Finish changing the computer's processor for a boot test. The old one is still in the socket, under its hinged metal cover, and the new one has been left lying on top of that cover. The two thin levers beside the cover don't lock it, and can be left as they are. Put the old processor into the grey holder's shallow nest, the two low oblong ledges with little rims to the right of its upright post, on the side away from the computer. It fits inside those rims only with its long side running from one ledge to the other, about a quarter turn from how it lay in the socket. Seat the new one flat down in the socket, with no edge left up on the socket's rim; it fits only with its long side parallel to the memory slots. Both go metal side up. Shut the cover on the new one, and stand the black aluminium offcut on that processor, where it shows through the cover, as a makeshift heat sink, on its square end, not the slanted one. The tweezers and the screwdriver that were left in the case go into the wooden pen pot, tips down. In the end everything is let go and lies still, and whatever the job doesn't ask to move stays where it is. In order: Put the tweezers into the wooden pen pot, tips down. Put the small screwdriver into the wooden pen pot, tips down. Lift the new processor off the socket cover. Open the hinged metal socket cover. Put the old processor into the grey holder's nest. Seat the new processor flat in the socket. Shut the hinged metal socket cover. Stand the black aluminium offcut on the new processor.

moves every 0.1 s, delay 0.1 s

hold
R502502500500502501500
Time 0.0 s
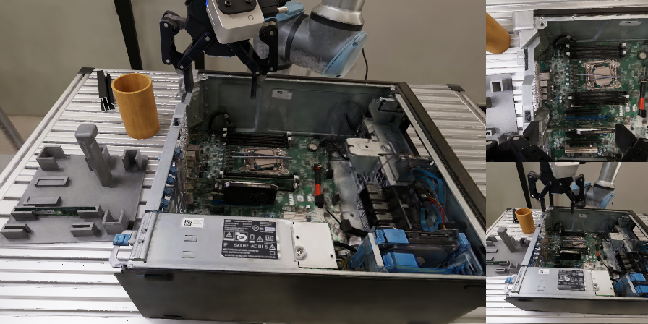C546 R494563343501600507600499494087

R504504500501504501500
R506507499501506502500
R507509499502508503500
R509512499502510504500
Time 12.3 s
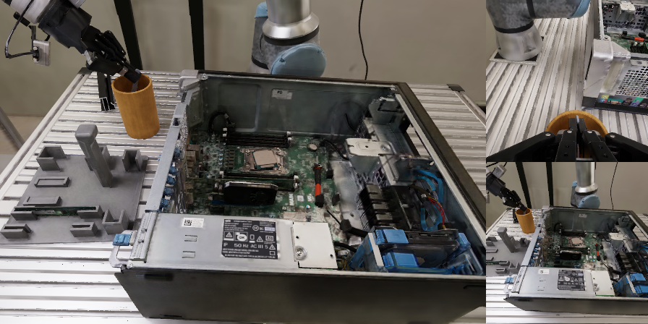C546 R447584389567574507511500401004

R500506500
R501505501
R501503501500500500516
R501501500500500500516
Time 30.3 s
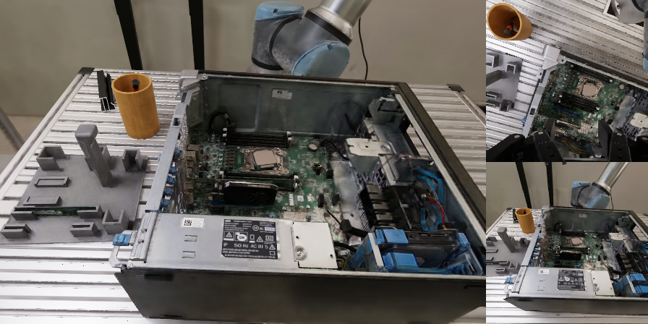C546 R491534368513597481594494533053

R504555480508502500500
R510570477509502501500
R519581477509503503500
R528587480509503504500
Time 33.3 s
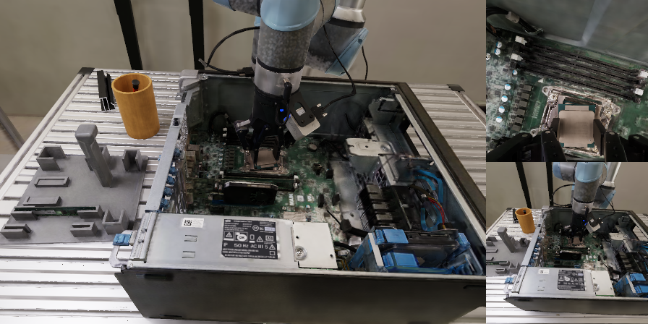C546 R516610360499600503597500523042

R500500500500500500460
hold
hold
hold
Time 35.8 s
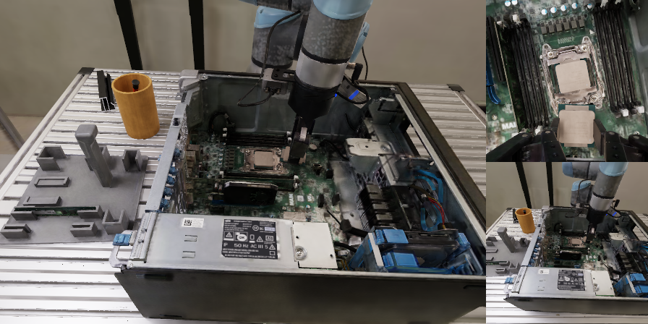C546 R531605359497600501523500597042

R509504502500485500490
R509509503500491500490
R510513504500495500490
R507510503
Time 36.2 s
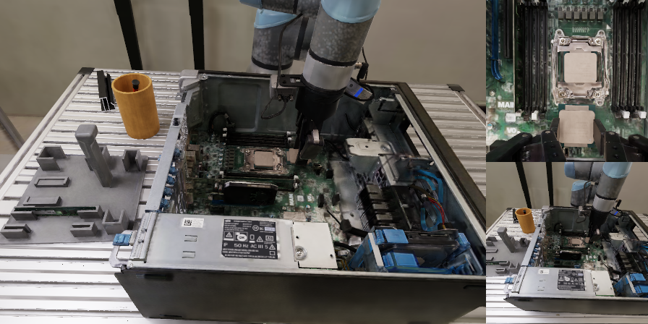C546 R534607359497600500502500600042

R503508502
R500507500
R500508500
R500506500
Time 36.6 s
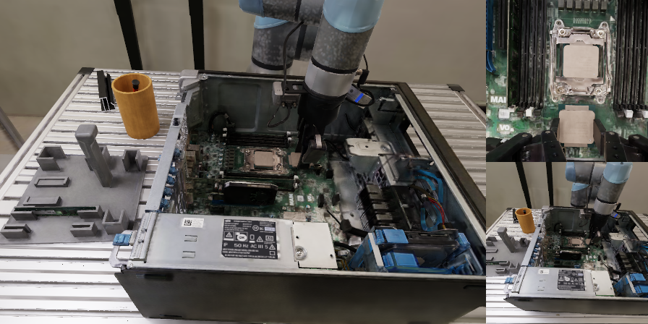C546 R535610360497600500500500600042

R500504500
R500502500
R500501500500500500514
R500500500500500500511
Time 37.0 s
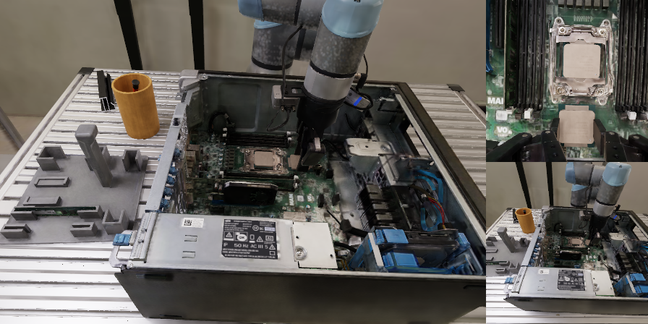C546 R535612360497600500500500600042

R500500500500500500511
R500500500500500500507
R495490500
R490480500
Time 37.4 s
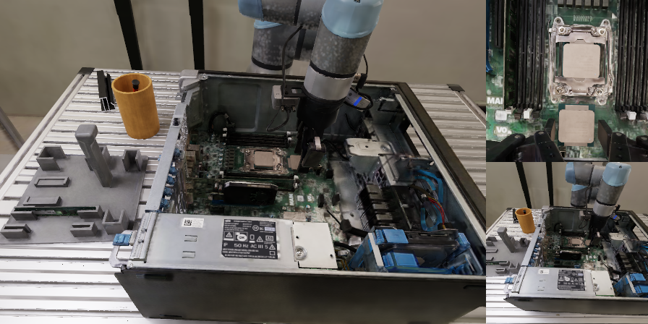C546 R535612360497600501500499600053

R475470499499500502484
R464470500499500503484
R452467501500500504469
R449466501500500504484
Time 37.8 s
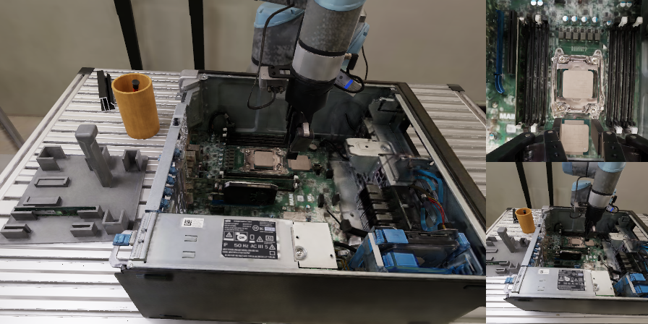C546 R526602360494600500500500600037

R450466501500500504471
R452469501500500504486
R461474501500500503479
R468478501500500503492
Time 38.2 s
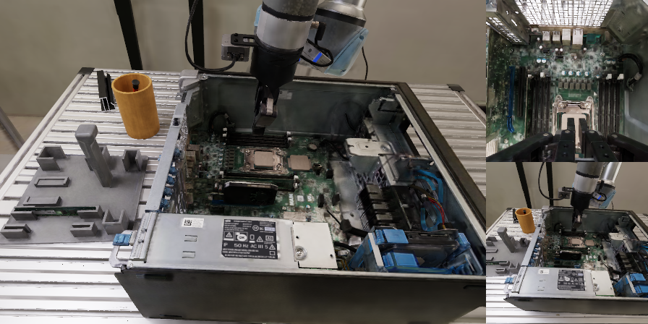C546 R509591361490599500499500600008

R483488501499500502492
R492494500
hold
hold
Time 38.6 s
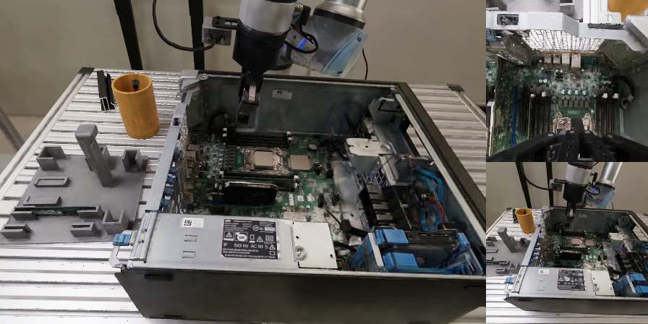C546 R503587361488599500499500600000

hold
R500505500
R500511500
R500516500
R500517500
R501517500
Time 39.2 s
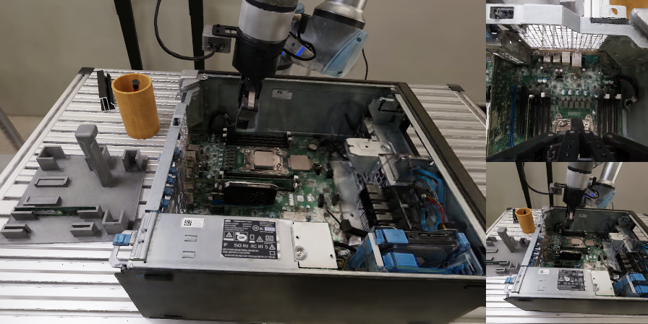C546 R502591361487599499499500600000

R501517500
R501516500
R500516500
R501516500
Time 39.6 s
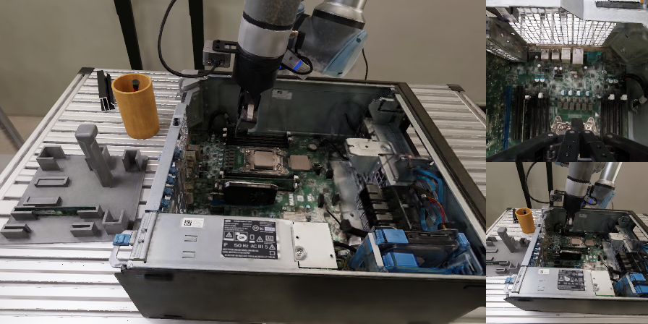C546 R503596361487599499499500600000

R501516500
R501516500
R500517501
R500517501
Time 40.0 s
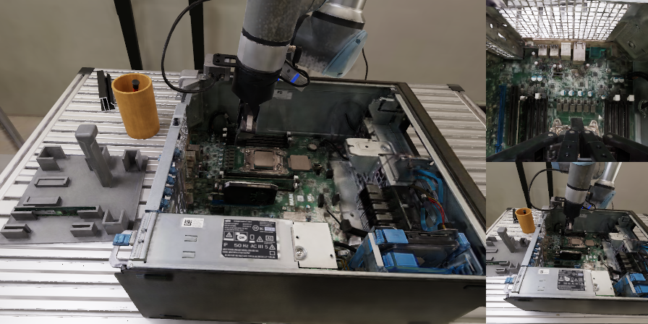C546 R503602360487599499499500600000

R501517501
R501516500
R501516500
R501514500
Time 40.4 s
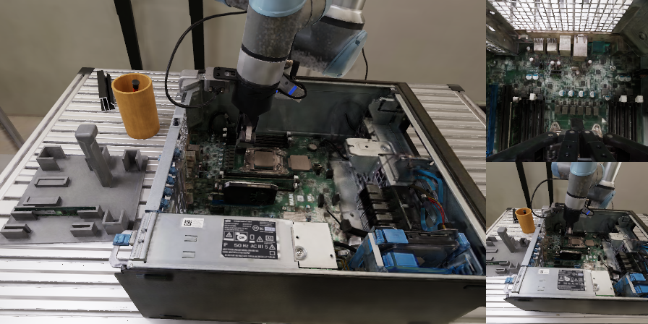C546 R503608361487599499499500600000

R501511500
R501508500
R501506500
R503504501
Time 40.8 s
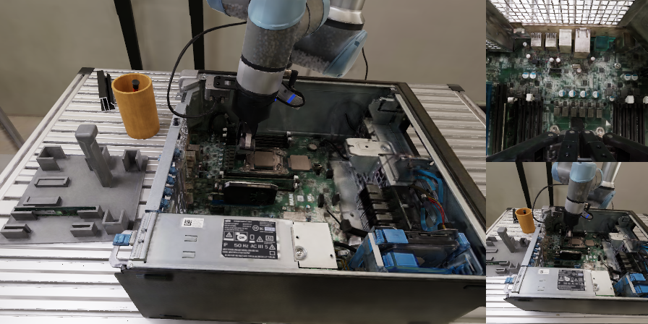C546 R503611360488599499499500600000

R504502501
R504500500
R503500500
R503500500
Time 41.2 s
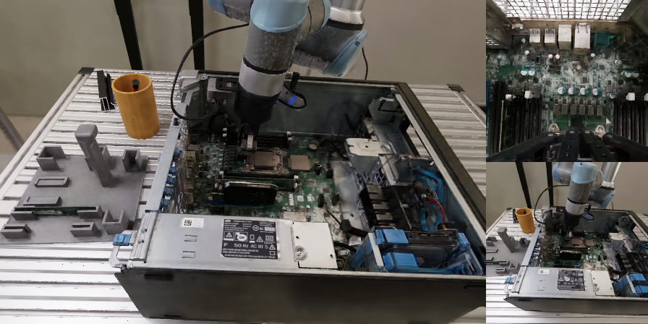C546 R504612361488599500499500600000

R503500500
R503500500
R503500500
R503498500
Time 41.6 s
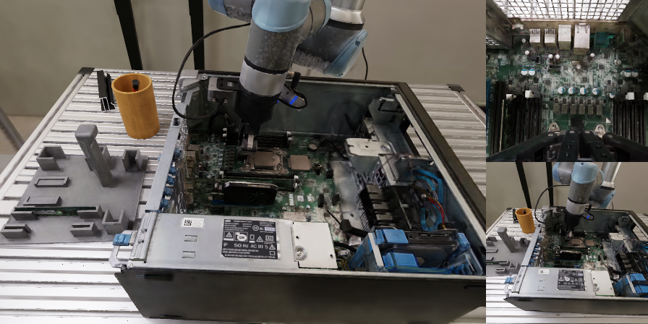C546 R504612361487599500500500600000

R503497500
R503494500
R504492500
R505489500
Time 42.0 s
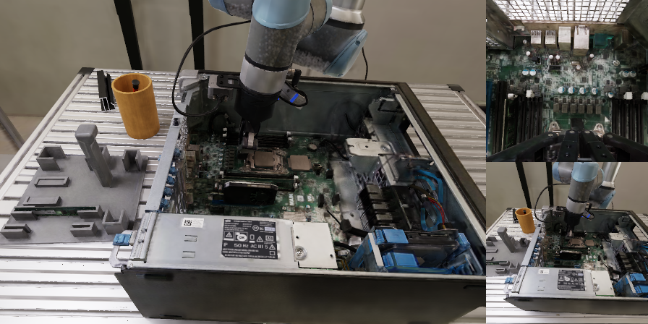C546 R504611361487599500500500600000

R506487500
R507487500
R508487500
R508490500
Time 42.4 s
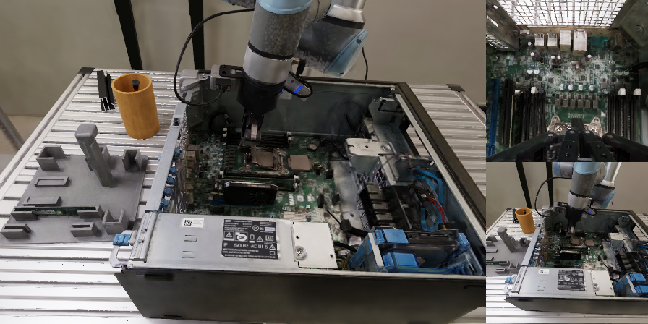C546 R505605361487599499500501600000

R508491500
R502495500
R497497500
R495503500
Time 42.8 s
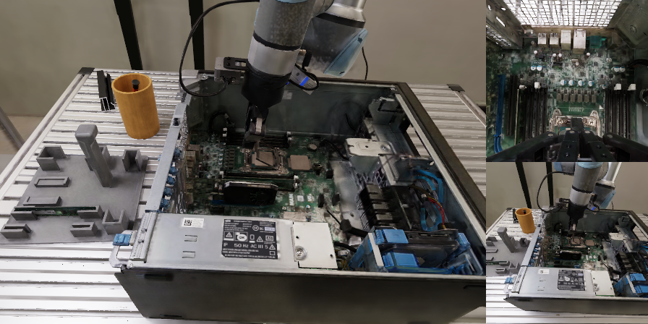C546 R507602361487599499500501600000

R495505500
R499507500
R502508501
R506506500
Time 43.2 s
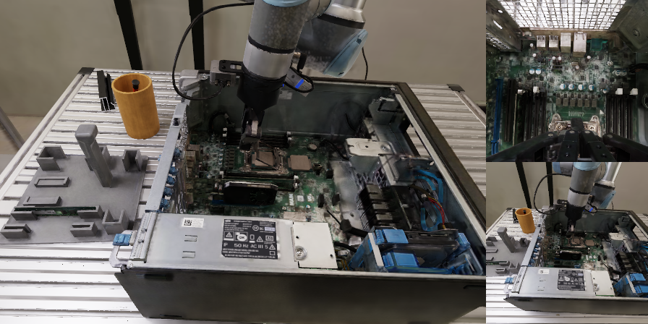C546 R505604361487599499499500600000

R508503500
R511499500
R513498500
R515496500
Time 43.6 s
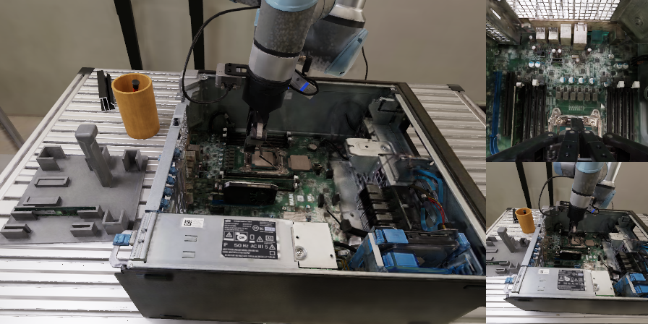C546 R508605361488599500499500600000

R515494500
R510494499
R510493499
R512492499
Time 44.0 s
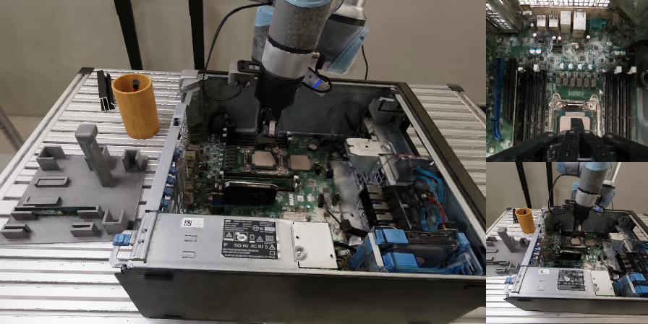C546 R513603361488599500499500600000

R516489499
R517489499
R515491499
R514493499
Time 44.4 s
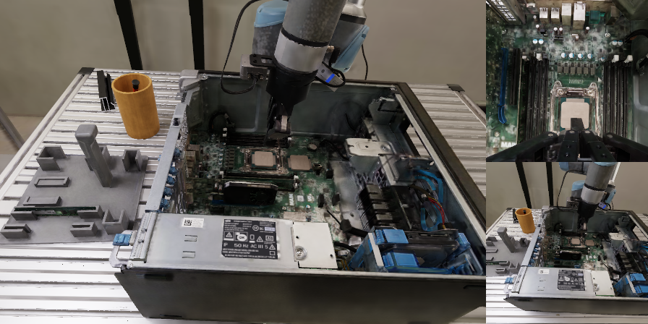C546 R518600361488599500499500600000

R510496499
R509497499
R509499500
R507499500
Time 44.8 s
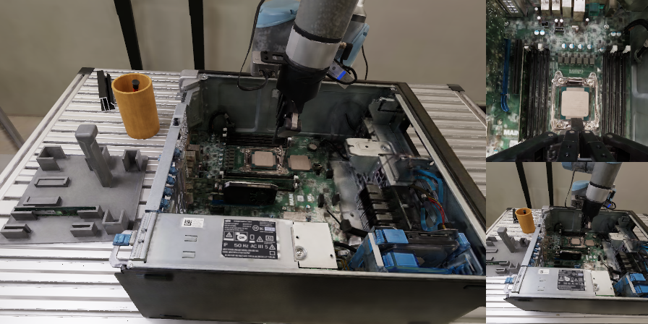C546 R522599361488599500499500600000

R503499500
hold
R496496499500501497518
R491494499500501495518
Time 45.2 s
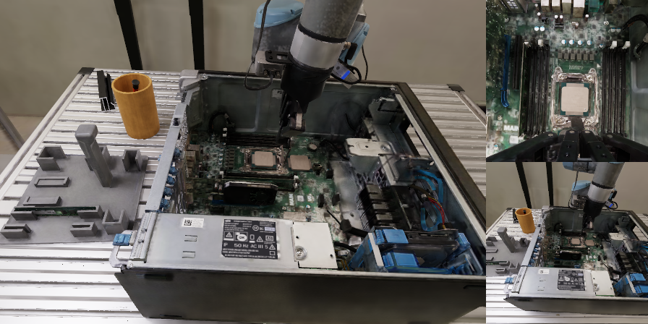C546 R523599361488599500499500600000

R487491499500500493535
R487491500500500494521
R487490500500500494535
R487491500500500494522
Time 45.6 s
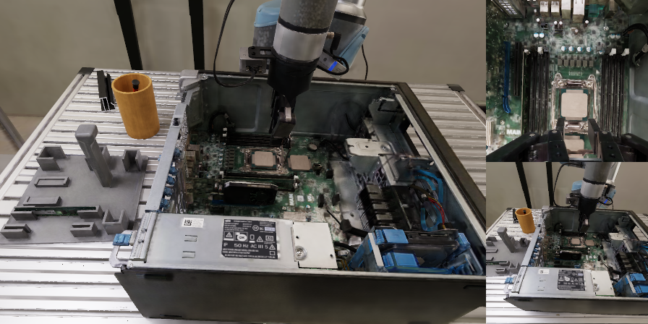C546 R519596361496600500500500600033

R492494500500500496518
R496497499500500498505
hold
hold
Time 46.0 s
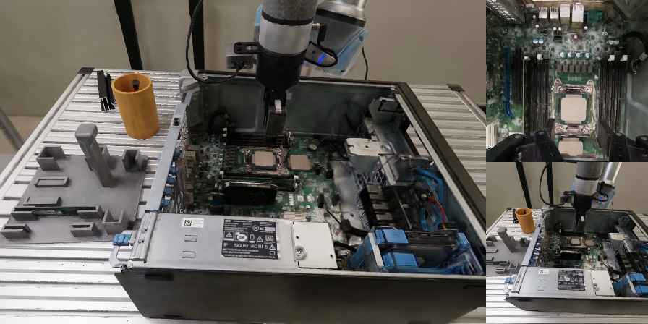C546 R516594361500600500500500600053

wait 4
R500505500
R500511500
R500516501
R500517501
R500517501
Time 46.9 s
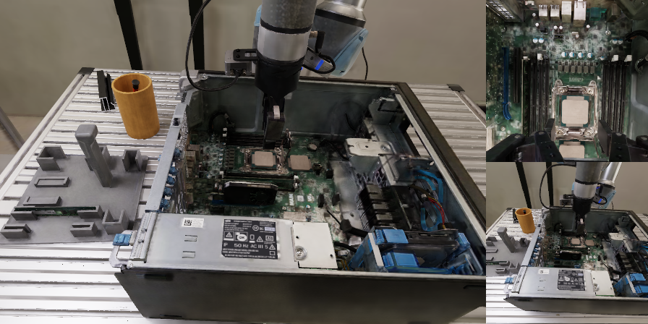C546 R516598361500600500500500600053

R499516501
R500516501
R500516501
R500517501
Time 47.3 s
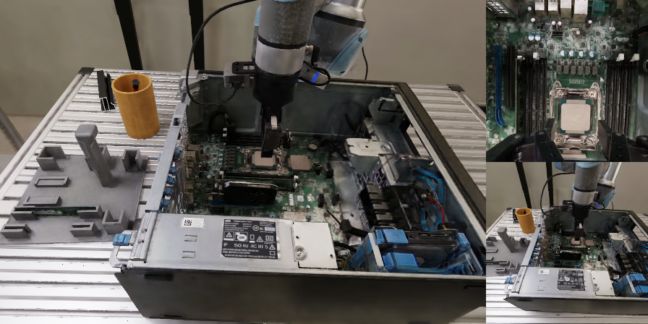C546 R516603361500600500500500600053

R500517501
R500515501
R500514501
R500511501
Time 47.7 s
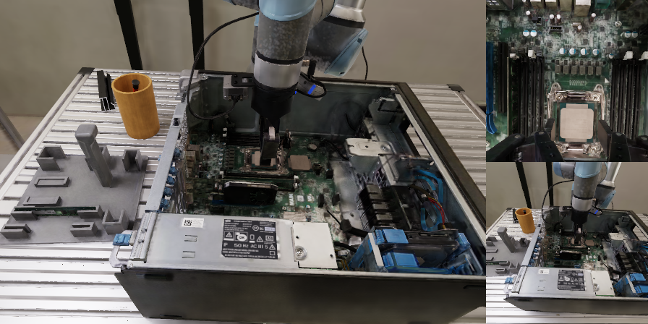C546 R516609361500600500500500600053

R501509501
R501506501
R501504501
R501502501500500500460
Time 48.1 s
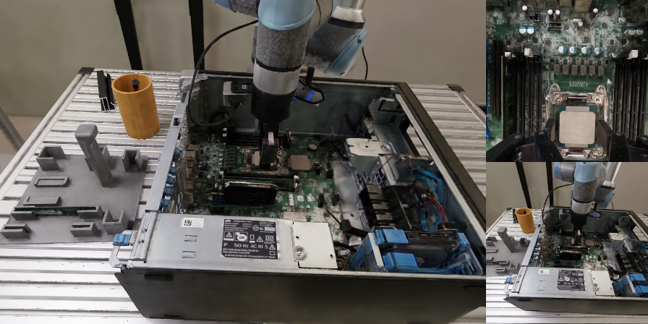C546 R516611361500600500500500600053

R501501501500500500460
R501501501500500500460
R500501501500500500460
R500501501500500500460
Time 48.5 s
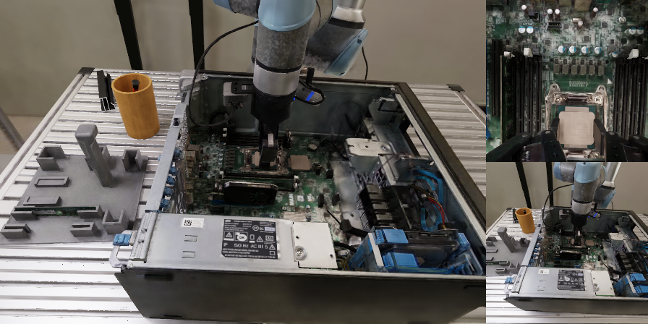C546 R516612361500600500500500600042

R500501501500500500460
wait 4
R500498501
R500495501
R498484500
R494474497
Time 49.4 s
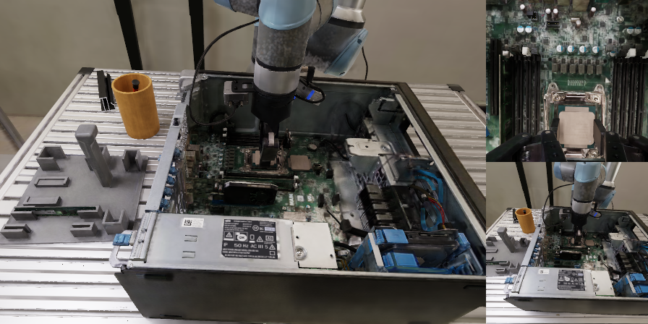C546 R516611361500600500500500600042

R489459496
R486452496500501500490
R478445494499505500490
R472445493500509500490
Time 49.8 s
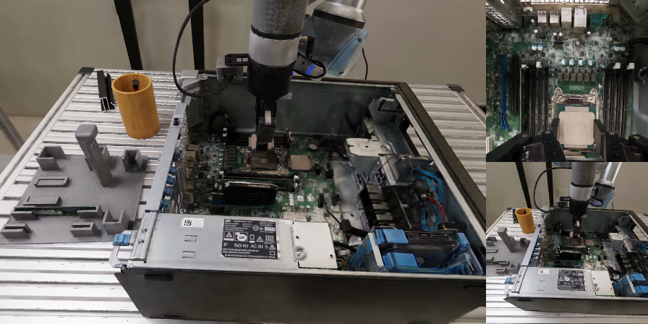C546 R512597360500600501501499600042

R462448491500514500490
R458452490500517500490
R453456489499520501490
R454456489500521501490
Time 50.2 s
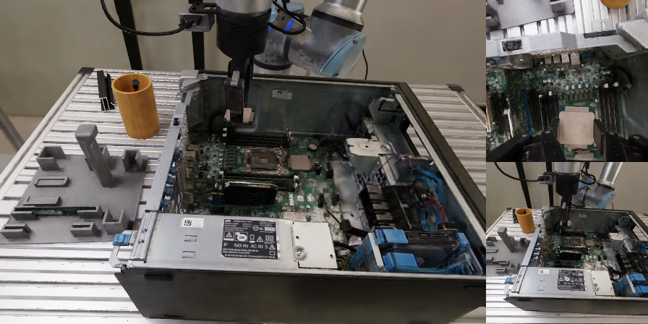C546 R499578357501600500518500598042

R453457490500521500490
R453456490500521500490
R453457490500521500490
R453457489500521500490
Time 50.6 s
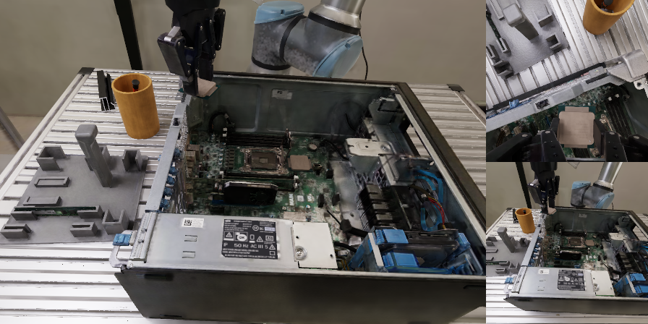C546 R483563353500600500543500590042

R453457490500521500490
R453457490500521500490
R455459490500520500490
R457462491500518500490
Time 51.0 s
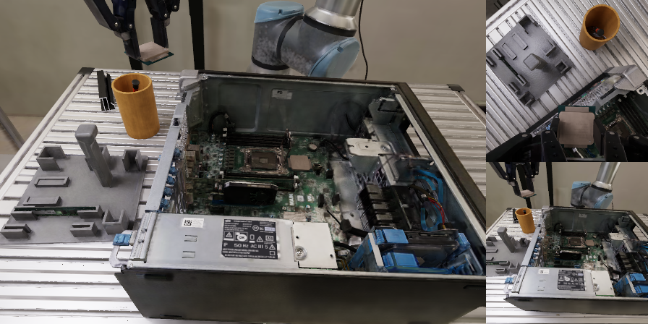C546 R466547349500600500565500576042

R465469493500515500490
R472474494500512500490
R485486497500507500490
R493493499
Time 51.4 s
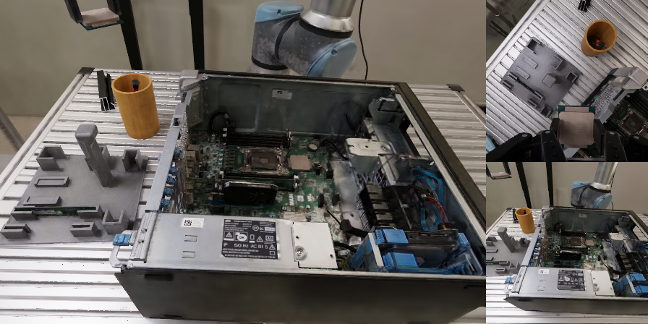C546 R454536346500600500577500563042

hold
hold
R493507497500502500490
R475526490500507500490
R452555481500514500490
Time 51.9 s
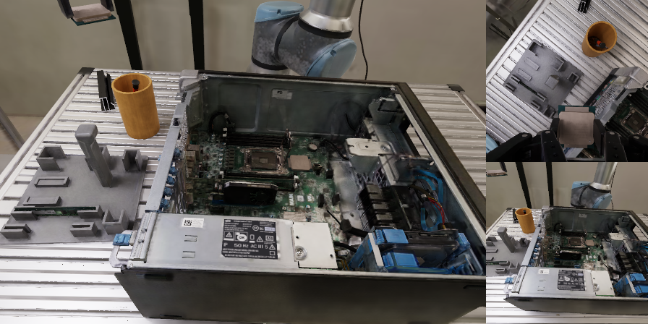C546 R452537345500600500579500561042

R434583476500521500490
R427605478501525500490
R429618484501528500490
R437621491500527500490
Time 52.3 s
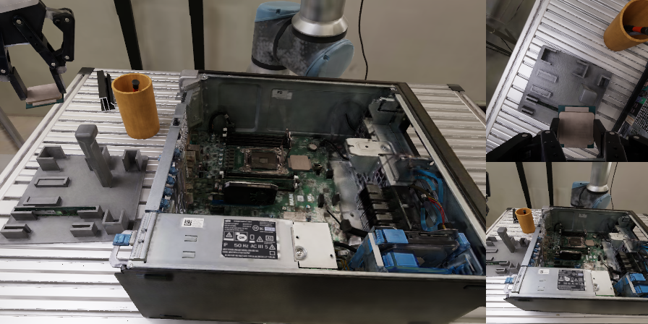C546 R430566337500600500592500539042

R451612498500525500490
R465592503500520500490
R480561504500513499490
R492528503500506500490
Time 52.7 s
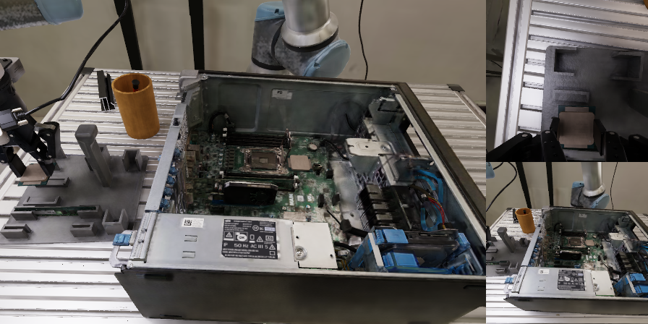C546 R414601335500600500599500513042

R499507501
hold
hold
hold
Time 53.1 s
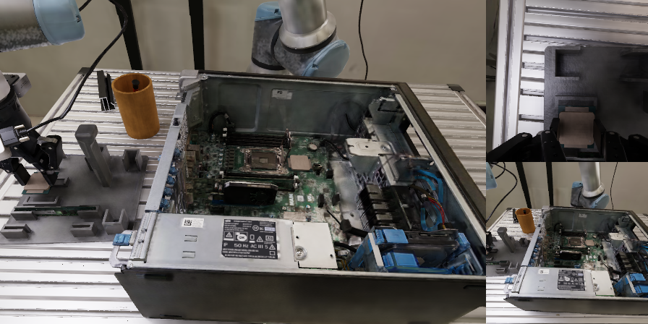C546 R412608336500600500600500507042

R500506500
R500512501
R500514501
R501512501
R500509501
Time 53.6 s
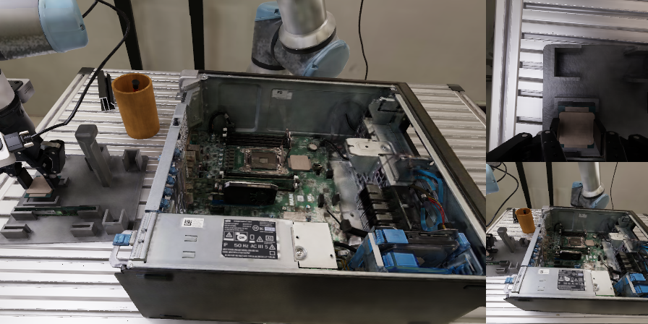C546 R412611336500600500600500508042

R501509501
R500507501
R500505501
R500503500500500499514
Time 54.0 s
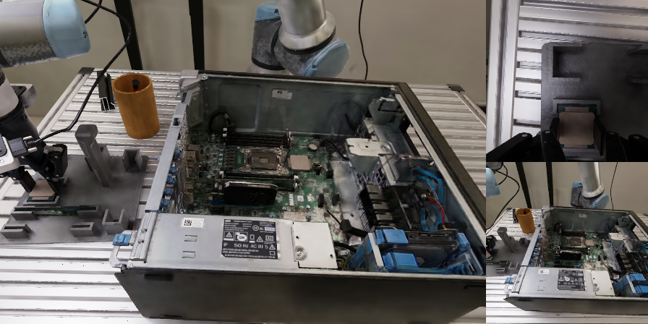C546 R412613336500600500600500508042

R500502500500500499512
R500502500500500499512
R499500501500500500507
R499489500
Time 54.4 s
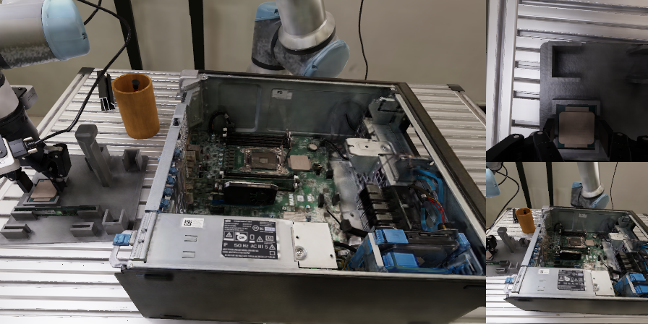C546 R412614336500600500600500508054

R499477500
R500460500
R500451500
R505442501500499500500
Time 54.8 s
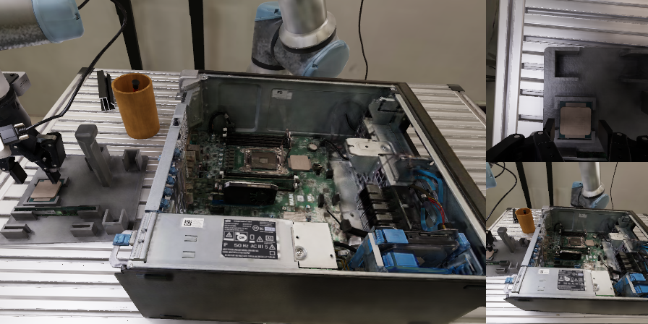C546 R412605336501600500600499508053

R509439501500497500500
R523443503500492500500
R532448504500487501500
R544455506500483501500
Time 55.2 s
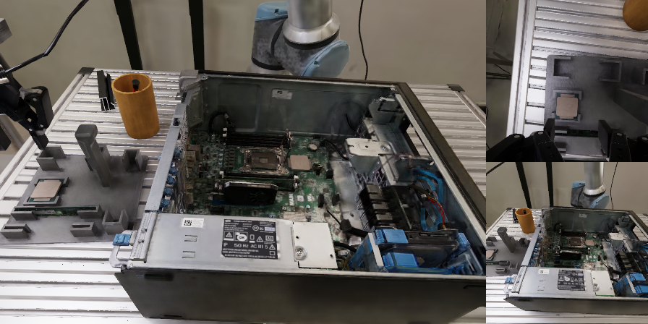C546 R415587337501600500599499511053

R548459507500482500500
R551462508500482500500
R551462508500481500500
R551462508500481500500
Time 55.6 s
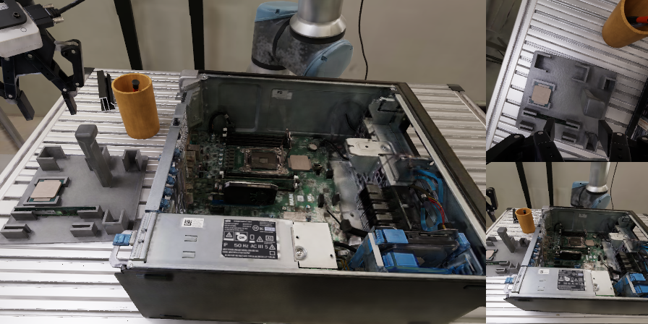C546 R433570340500600500594500535053

R551462508500481499500
R551463508500482500500
R551463507500481500500
R549465507500482500500
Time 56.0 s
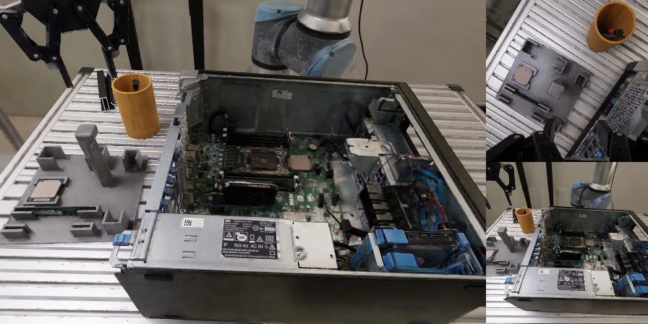C546 R451557343500600500583500556053

R545466507500483499500
R537471505500487500500
R530476504500489500500
R517487502500494500500
